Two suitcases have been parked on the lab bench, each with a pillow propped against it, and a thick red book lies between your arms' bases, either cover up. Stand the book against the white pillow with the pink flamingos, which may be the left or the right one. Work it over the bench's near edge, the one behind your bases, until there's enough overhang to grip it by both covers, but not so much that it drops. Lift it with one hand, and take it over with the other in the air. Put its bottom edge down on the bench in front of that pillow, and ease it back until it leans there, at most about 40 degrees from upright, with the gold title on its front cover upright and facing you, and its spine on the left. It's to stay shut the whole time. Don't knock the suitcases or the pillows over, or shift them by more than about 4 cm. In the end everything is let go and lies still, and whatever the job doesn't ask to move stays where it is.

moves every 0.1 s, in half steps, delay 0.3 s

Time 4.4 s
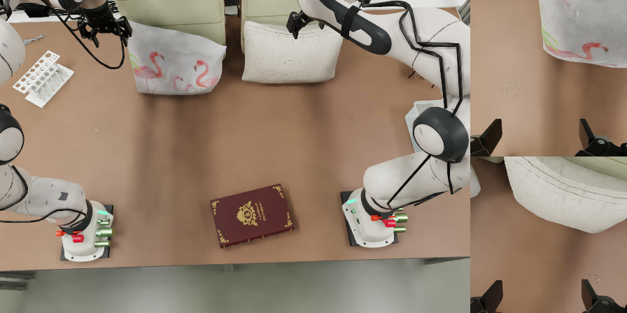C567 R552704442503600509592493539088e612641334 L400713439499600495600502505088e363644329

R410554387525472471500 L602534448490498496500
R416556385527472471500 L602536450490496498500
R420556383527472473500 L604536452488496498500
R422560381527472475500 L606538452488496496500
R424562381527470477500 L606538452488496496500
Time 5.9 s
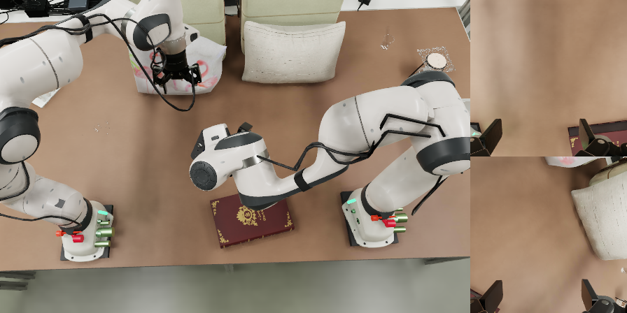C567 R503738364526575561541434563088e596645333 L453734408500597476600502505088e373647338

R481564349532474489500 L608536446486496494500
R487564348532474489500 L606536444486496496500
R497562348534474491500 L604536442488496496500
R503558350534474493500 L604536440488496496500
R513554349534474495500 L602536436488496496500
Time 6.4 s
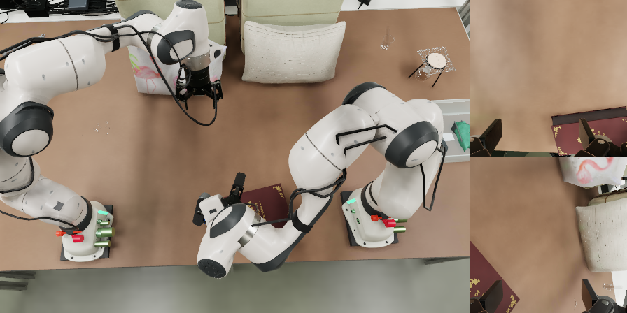C567 R500751334517559579522420556088e576655336 L470741396500595469600501505088e379650344

R519552347532474497500 L600538432490496496500
R527550347530474499500 L596538429490496496500
R531548349528474501500 L593538425490496498500
R539544351526474501500 L587536421492496498500
R545542350524474503500 L585536419492496498500
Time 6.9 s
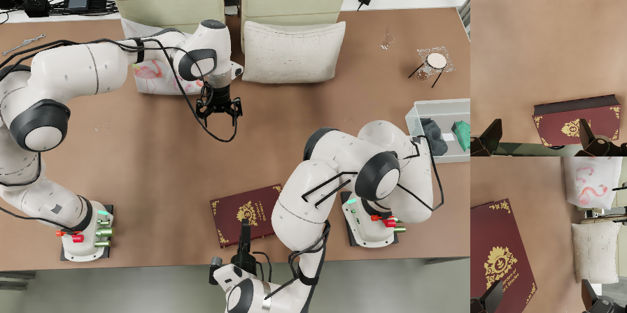C567 R504763303502543590508410542088e560670319 L486749384501593464600501505088e386654348

R553540352520474503500 L575534421494496496500
R557538352516474503500 L567530424496496496500
R555530366512476504500 L554524434
R552524382510478504500 L540520443
R537516415508486504500 L529514457
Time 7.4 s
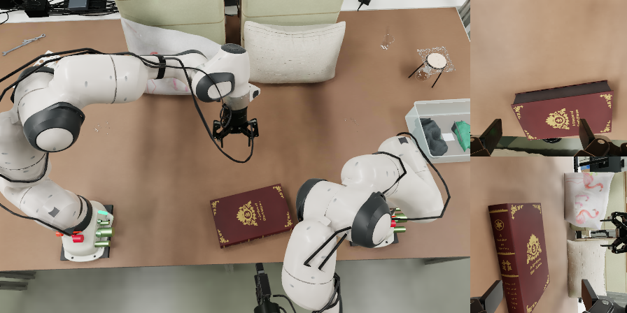C567 R515773273483531594501405531088e557684296 L499757368501592461600501505088e393658350

R522508441506490504500 L521510469
R505502472504496504500 L515504481
R494496490 L512502490
R488492502 L510500492
R488490504504502504500 L510500494
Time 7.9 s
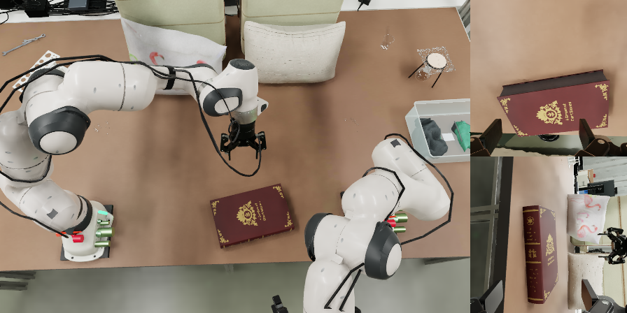C567 R526779252469527591497404528088e563693281 L504761360502592460600500505088e396659349

R490490504 L508500494
R492492502 L506500494
R494494502 L504500496
R496496500
hold
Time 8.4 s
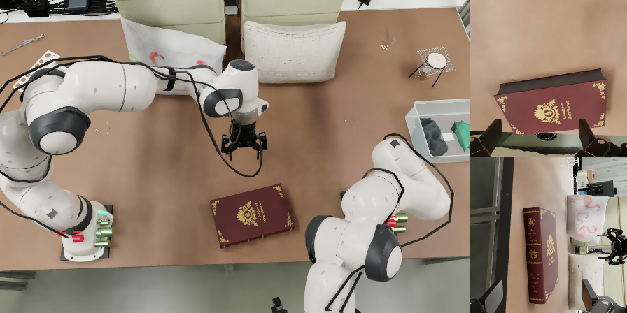C567 R525779252469527591498404527088e563694280 L505761359503591460600499506088e396659349

hold
hold
hold
hold
hold
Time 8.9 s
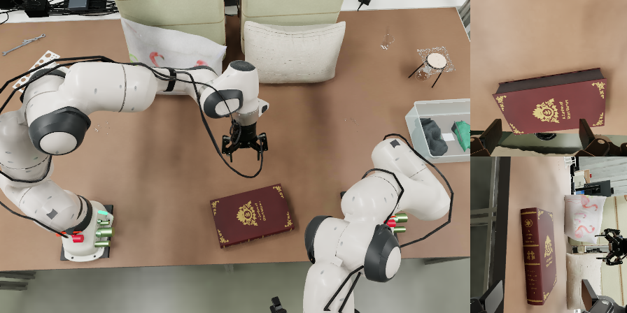C567 R525778252469525592499404526088e563695280 L506761358503591460600499507088e396659349

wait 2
R500502502 L498514502504500502500
R500506504 L498528502508498502500
R498512506504500500500 L494568506522496503500
R498520508506502500500 L486602510536494505500
R498532510508502500500 L480640513550492508500
R496540512510502500500 L474662513560490510500
